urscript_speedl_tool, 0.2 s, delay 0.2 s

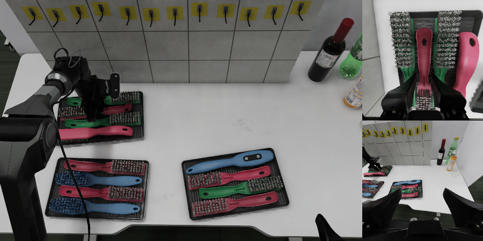R 285 595 99, -13 48 87, 99 10 10, 99. L -275 825 470, 4 100 3, 7 3 -100, 33. Camera 853, -3 89 46, 100 3 0

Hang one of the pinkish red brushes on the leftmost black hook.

speedl(in_tool([0.000, 0.000, 0.000, 0.00, 0.00, 0.00]), a=5) # right
rq_move(0) # right
speedl(in_tool([0.000, 0.000, 0.005, 0.00, 0.00, 0.00]), a=5) # left
rq_move(175) # left
